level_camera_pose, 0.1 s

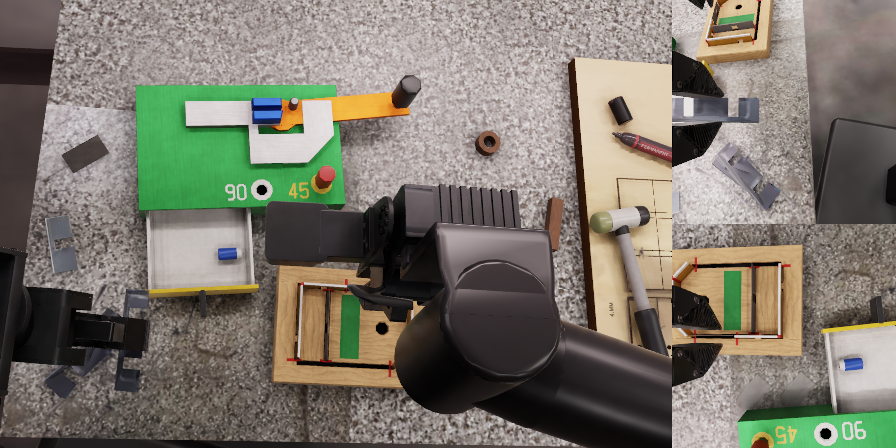R 181 805 140, 0 100 0, 3 0 100, 12. L -52 767 80, 45 89 5, -89 44 10, 22. Camera 866, 17 96 24, 98 -18 0
R545701285500600500503500600012 L487692270545589505411544510022

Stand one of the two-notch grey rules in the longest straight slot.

R545701285500600500504500600013 L488691270551586503414551495011
